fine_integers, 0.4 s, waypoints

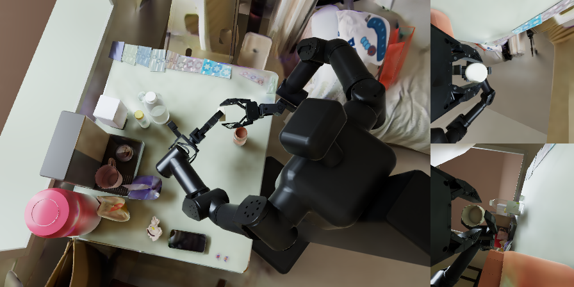R 391 -39 199, 69 73 -2, -71 67 -21, 77. L 393 -40 207, -9 -99 11, -17 13 98, 60. Camera 118 314 1457, 16 -19 -97, -76 -65 0
39138,-3948,19929,-7890,14042,4695,7712,39272,-4022,20698,14435,-2020,749,5986

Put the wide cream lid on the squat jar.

36815,-7074,21246,-10182,13964,4734,8740,40607,-2078,20193,14711,-2766,915,1884
